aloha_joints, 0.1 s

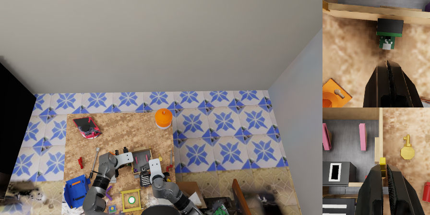R joints -28 0 35 -7 51 51 -59, 292 25 59, 69 13 -71, 19 -98 0, 5. L joints -46 45 -37 26 10 27 -71, 306 176 23, 6 -28 -96, -96 -27 2, 0. Camera 73 13 1146, 44 -3 -90, -3 -100 2
[-0.810, 0.778, -0.651, 0.454, 0.179, 0.475, -1.231, 0.00, -0.485, 0.006, 0.603, -0.115, 0.890, 0.895, -1.036, 0.06]

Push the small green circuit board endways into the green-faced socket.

[-0.805, 0.772, -0.655, 0.453, 0.184, 0.490, -1.226, 0.00, -0.485, 0.006, 0.603, -0.115, 0.890, 0.895, -1.036, 0.00]
